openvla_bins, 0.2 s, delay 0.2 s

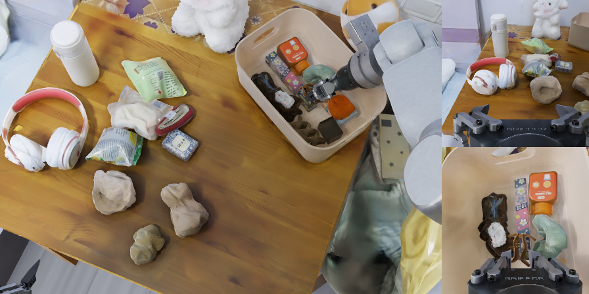R 195 -110 1210, -37 17 91, 81 -42 41, 26. L -355 177 968, 24 -53 81, 96 27 -10, 102. Camera 1156, 0 -35 -94

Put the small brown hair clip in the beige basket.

128 128 128 128 128 128 0 128 128 128 128 128 128 255
